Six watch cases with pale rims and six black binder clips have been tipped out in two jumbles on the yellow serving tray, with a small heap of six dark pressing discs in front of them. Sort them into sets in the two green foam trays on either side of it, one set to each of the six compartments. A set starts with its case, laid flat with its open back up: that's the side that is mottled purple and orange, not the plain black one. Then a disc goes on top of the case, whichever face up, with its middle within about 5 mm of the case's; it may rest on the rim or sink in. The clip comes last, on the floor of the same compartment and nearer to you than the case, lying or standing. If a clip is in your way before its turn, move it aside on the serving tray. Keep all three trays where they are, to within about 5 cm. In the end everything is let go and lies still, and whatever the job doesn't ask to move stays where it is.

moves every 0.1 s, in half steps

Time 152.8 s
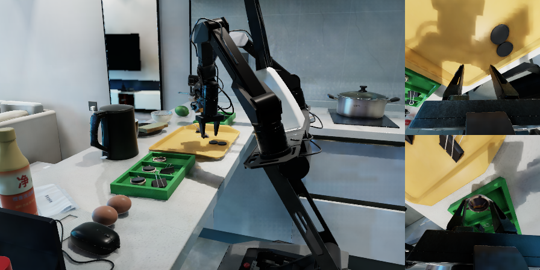C516 R504586617493599492438502579045 L507587531498600505586499552052

R500506530504502494490 L534506532
R503506526504502496490 L529504528498498498500
R503506526504502494490 L529502526496494498500
R503508526504502494490 L531504528
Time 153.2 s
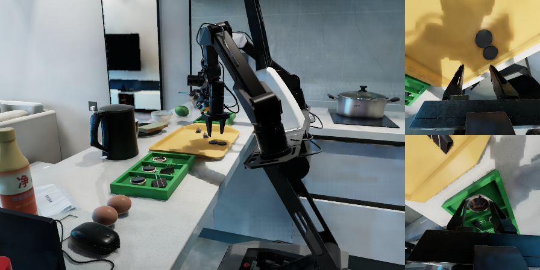C516 R503587623496600496440501580045 L514587538500600503584499555052

R503508522 L527504523498498500500
R503506518502500496490 L521504519
R503506518 L517504515498498500500
R501506518502500496490 L513506511
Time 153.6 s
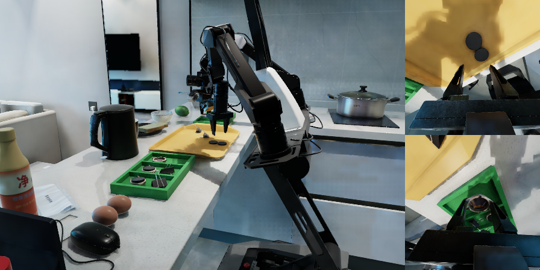C516 R503587625497600497440500580045 L518587541499600502583499556052

R503506518 L513506511
R503506516502502496490 L513504511498498498500
R503506516 L514504509
R503506514502502498490 L512504509
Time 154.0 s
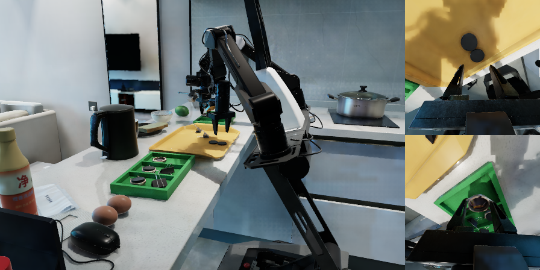C516 R503587628499600499440500580045 L520587544500600502582499558052

R503506510 L508504504
R504506506 L504504500
R504506504 L502504498
R504506504 L502504498
R504506504 L502504498
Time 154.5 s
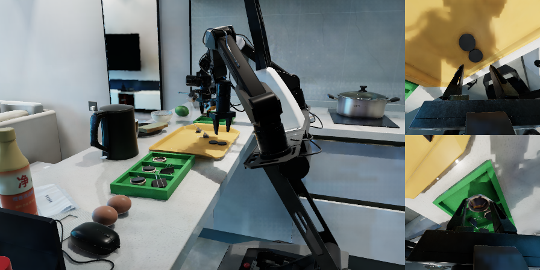C516 R503587628499600499440500580045 L520587544500600502582499557052

R504504504 L502504498
R502502504 L502504498
hold
hold
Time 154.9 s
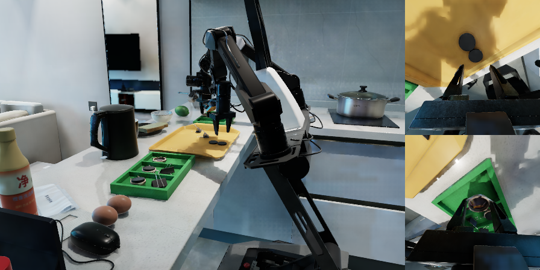C516 R503587629499600500441500580045 L521588544500600501582499557052

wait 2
R504512502 L498516500
R508524502502500498490 L496530498498500502500
R510534501 L498542498
R506538498 L498544496498500498500
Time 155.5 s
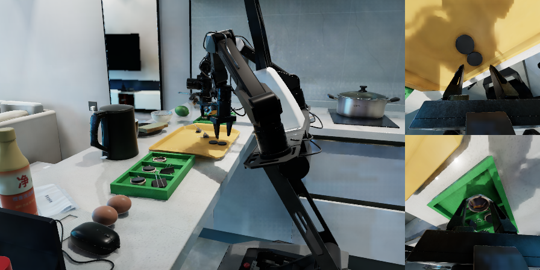C516 R504592629499600501440499580045 L521593544500600501582500557052

R502530498 L496538496
R502524498 L496528496
R502514500 L498518498
R502510500 L498512498
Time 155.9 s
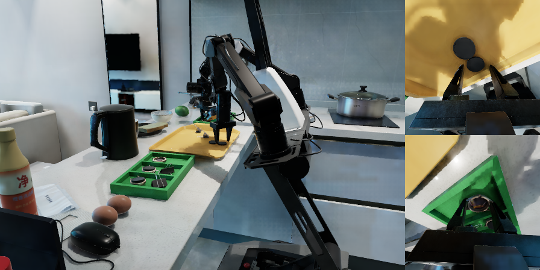C516 R504596629500600500440499580045 L521598544500600501582499557052

R502504500498500500514 L496506498500500500476
R502504500498500500508 L496504498500500500476
R502504500 L496502498500500500487
R506504496 L496502498500500500491
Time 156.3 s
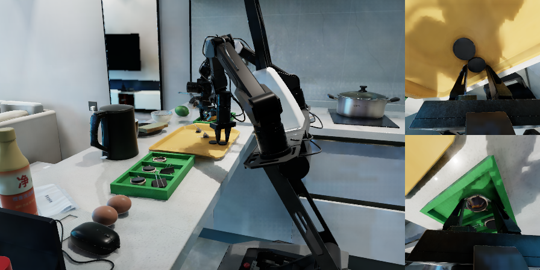C516 R503596630499600501441499580053 L521598544500600501582499557037

R506504496 L496502498500500500491
R504504496 L496502498500500500491
R504496496 L496494498
R504488496 L496486498
R502474498 L498474498
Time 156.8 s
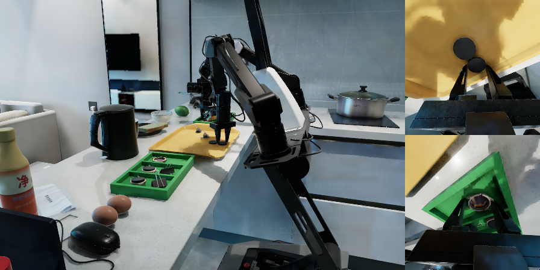C516 R505596630501600500441501580053 L521597544501600500582499557037

R494462500 L498462500
R490456501 L500460504
R488458501 L500464506
R490472501 L502476508
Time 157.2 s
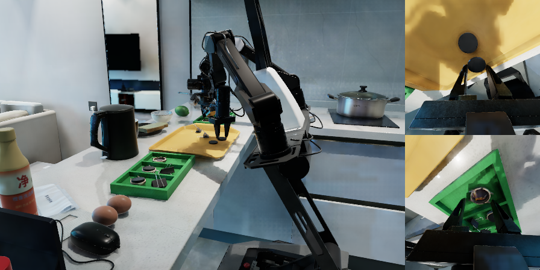C516 R506590630502600500441502580053 L520592543501600500582499558037

R490482501 L502488506
R492488500 L502494506
R492490502 L502494504
R492490502 L502494504
R492490502 L502494504
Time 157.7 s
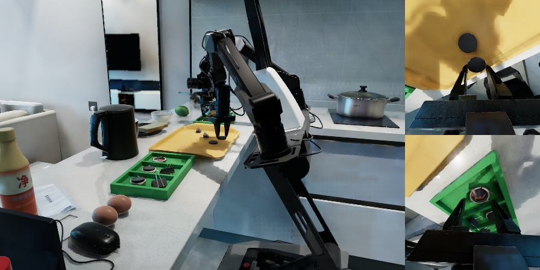C516 R505590630502600500441501580053 L521591543501600500582499558037

R494492500 L502494504
R496494500 L502496504
hold
hold
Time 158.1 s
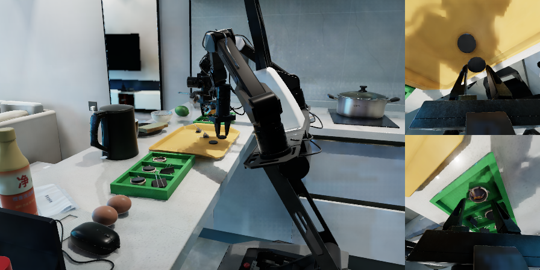C516 R505589630501600500441500580053 L521591544501600501582499558037

hold
R501500486500504500500 L491496489498502500490
R502500472500510500500 L481494481
R501500446500516498500 L464490464500506500490
R506500430498522496500 L451488449500506500490
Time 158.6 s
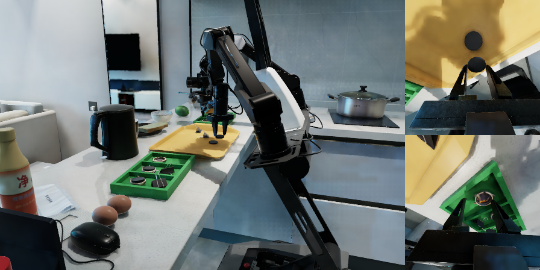C516 R505588623501600499450501587053 L517589540500600500584500554037

R506500420498522496500 L443486445500504500490
R506500422500524496500 L445486445500504500490
R506500432500518496500 L453490451
R506500432500518496500 L455492451498504500490
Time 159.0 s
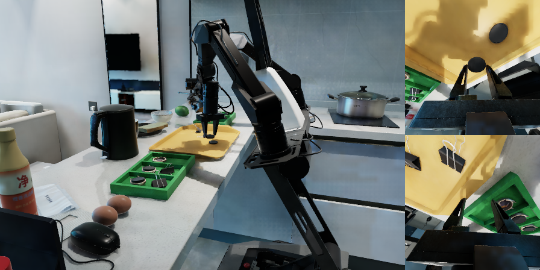C516 R505588609503600498466503594053 L507586530500600500586500550037

R508502430500522494500 L449492447500506500490
R510502432498518494500 L451492449500504500490
R510506432500518494500 L449490447500502500490
R508506430500522494500 L449492447500504498490
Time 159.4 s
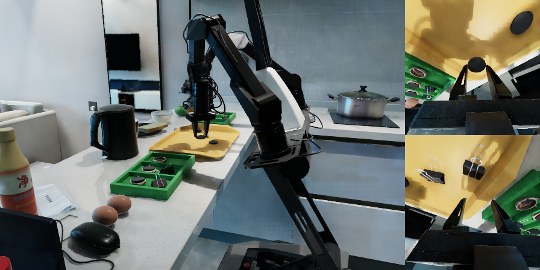C516 R506588596506600497483504598053 L498584521500600500589500546037

R508504430500520496500 L451492449500504500490
R508504430500520494500 L451494447498504500490
R508504428502522494500 L449494445498504500490
R508506434502518494500 L451496447500502500490
